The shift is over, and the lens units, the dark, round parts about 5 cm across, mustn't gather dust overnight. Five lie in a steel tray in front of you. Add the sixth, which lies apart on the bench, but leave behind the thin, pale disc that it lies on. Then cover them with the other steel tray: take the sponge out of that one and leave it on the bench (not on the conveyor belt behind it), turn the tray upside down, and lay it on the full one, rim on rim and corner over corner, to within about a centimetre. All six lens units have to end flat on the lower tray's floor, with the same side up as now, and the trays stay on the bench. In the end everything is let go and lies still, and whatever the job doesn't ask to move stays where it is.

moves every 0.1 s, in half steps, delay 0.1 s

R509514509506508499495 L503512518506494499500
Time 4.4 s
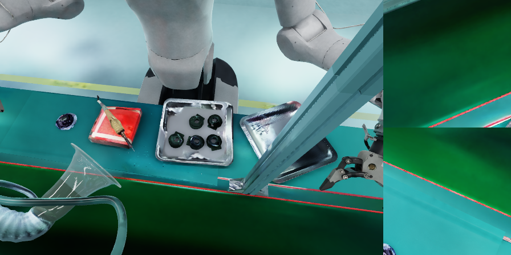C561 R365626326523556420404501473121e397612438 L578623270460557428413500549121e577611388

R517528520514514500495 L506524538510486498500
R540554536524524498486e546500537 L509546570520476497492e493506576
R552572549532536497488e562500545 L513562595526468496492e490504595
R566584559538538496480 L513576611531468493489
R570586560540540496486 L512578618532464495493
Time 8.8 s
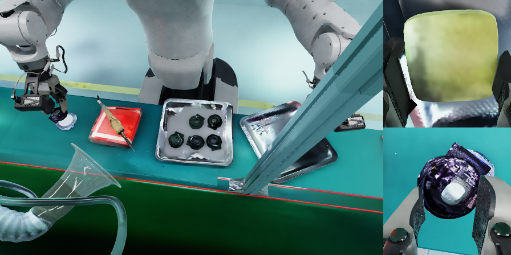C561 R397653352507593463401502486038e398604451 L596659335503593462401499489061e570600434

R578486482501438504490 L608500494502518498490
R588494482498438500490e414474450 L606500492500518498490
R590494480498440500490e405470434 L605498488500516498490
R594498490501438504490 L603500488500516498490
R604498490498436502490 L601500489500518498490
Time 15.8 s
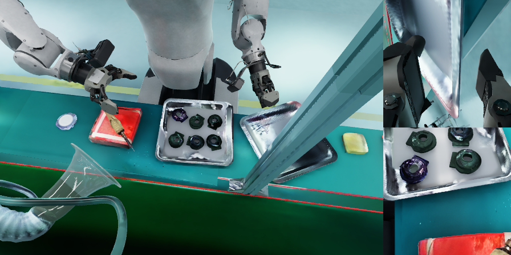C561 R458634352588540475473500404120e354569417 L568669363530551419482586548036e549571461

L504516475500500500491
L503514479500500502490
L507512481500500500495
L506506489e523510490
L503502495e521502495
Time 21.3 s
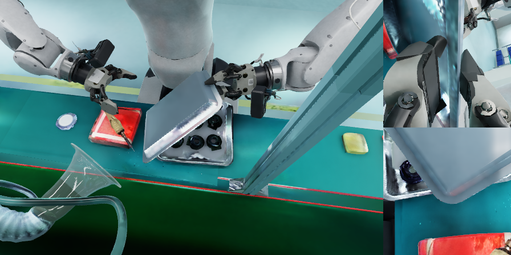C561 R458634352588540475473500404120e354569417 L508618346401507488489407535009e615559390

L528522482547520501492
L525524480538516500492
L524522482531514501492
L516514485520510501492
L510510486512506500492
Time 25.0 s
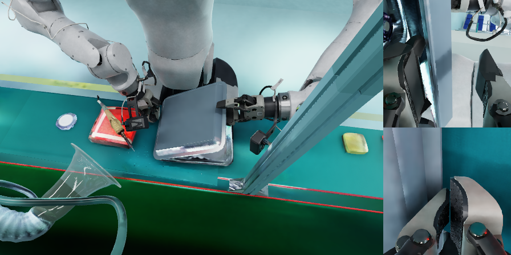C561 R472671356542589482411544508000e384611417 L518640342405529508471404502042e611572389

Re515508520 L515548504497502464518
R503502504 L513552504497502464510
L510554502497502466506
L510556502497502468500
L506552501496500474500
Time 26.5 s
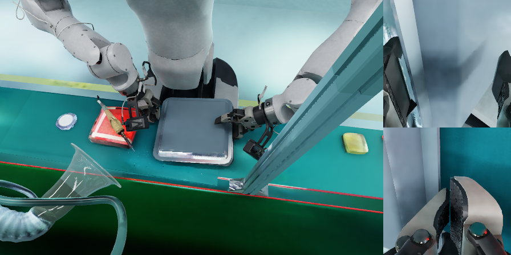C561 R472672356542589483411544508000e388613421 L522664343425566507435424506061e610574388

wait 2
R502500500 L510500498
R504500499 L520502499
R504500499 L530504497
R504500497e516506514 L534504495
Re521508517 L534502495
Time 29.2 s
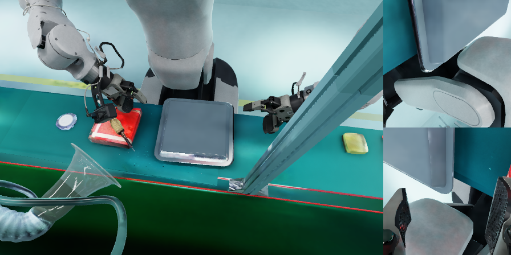C561 R460650355560579487421561507060e383607431 L542649341425565507435424506100e614545380

hold
hold
hold
hold
hold
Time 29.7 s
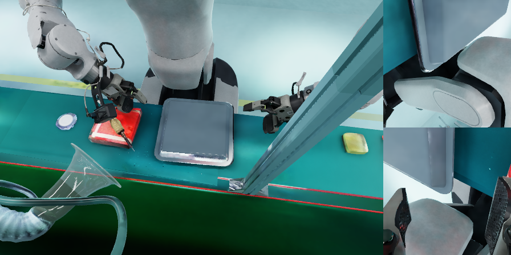C561 R460650355560579487421561507060e383607431 L542649341425565507435424506100e614545380

hold
hold
hold
hold
hold
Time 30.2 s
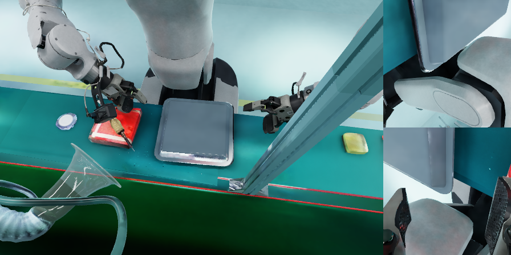C561 R460650355560579487421561507060e383607431 L542649341425565507435424506100e614545380

done
